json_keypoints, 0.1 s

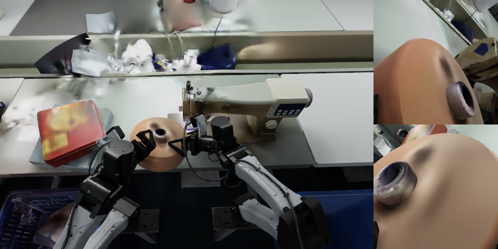R 238 17 207, 37 86 -35, 63 -51 -58, 98. L 207 151 261, 88 -15 -45, 21 -73 65, 98. Camera -147 8 881, 56 -2 -83, -3 -100 1
{"right": {"points": [193.7, -86.4, 249.7, 200.1, 47.0, 241.7, 275.1, -13.1, 172.9]}, "left": {"points": [101.1, 169.1, 315.2, 219.2, 108.2, 299.9, 194.3, 194.1, 222.7]}}

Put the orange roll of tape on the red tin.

{"right": {"points": [210.6, -56.4, 284.0, 193.1, 76.2, 286.3, 282.9, 36.5, 220.5]}, "left": {"points": [103.7, 182.3, 323.8, 218.4, 114.4, 311.9, 199.4, 199.3, 231.8]}}
